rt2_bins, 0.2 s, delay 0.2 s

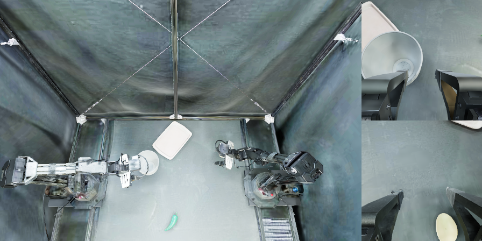R 165 -220 52, 15 70 -70, 98 -21 0, 63. L 54 180 138, 11 -60 -79, -99 -17 -1, 42. Camera -227 -5 1251, 46 -2 -89, -1 -100 2

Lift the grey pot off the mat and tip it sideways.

0 133 110 130 127 125 123 0 130 119 118 128 128 128 88
